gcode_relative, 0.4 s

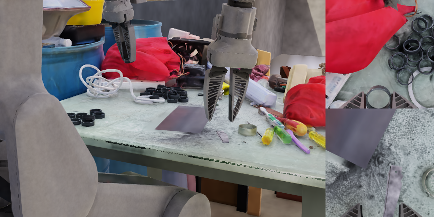R 443 -128 60, 1 14 -99, 76 -64 -8, 43. L 653 324 124, 20 -5 -98, -26 -97 0, 29. Camera -431 -622 329, 78 58 -25, 60 -80 1

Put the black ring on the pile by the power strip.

T1 G91 G1 X-0.9 Y-7.1 Z-3.9 A-6.3 B2.3 C-6.1 S43.8
T2 G91 G1 X0.5 Y-0.2 Z0.2 A-0.1 B0.0 C0.0 S23.0
